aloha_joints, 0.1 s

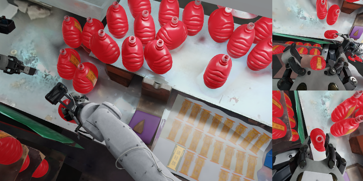R joints -30 -111 19 -43 -50 -11 35, 429 324 155, 24 73 -64, 95 -31 0, 49. L joints -36 -8 21 -99 -5 21 -77, 434 456 348, 31 3 -95, 9 -100 0, 119. Camera 197 -13 1037, 38 13 -92, 32 -95 0
[-0.626, -0.144, 0.363, -1.725, -0.083, 0.364, -1.338, 0.99, -0.520, -1.938, 0.339, -0.749, -0.867, -0.191, 0.614, 0.40]

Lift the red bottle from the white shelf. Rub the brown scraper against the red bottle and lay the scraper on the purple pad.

[-0.626, -0.144, 0.363, -1.725, -0.083, 0.364, -1.338, 1.00, -0.520, -1.938, 0.338, -0.746, -0.867, -0.192, 0.613, 0.42]
